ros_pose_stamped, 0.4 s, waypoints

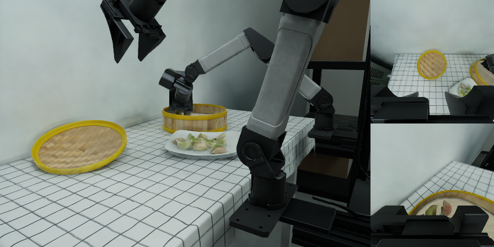R 537 -177 42, 60 -63 -49, -76 -65 -8, 42. L 333 303 289, 75 -2 -66, -1 -100 2, 72. Camera -154 813 303, 54 -81 -24, -83 -55 -1
right_pose: {position: {x: 0.5366, y: -0.1772, z: 0.0421}, orientation: {x: 0.777, y: -0.378, z: 0.470, w: 0.178}}
right_gripper: {position: 0.0424}
left_pose: {position: {x: 0.3334, y: 0.3027, z: 0.2895}, orientation: {x: 0.912, y: -0.003, z: 0.411, w: 0.011}}
left_gripper: {position: 0.0724}

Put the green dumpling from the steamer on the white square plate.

right_pose: {position: {x: 0.5394, y: -0.1761, z: 0.0441}, orientation: {x: 0.776, y: -0.382, z: 0.472, w: 0.170}}
right_gripper: {position: 0.0428}
left_pose: {position: {x: 0.3333, y: 0.3026, z: 0.2894}, orientation: {x: 0.912, y: -0.003, z: 0.411, w: 0.011}}
left_gripper: {position: 0.0730}
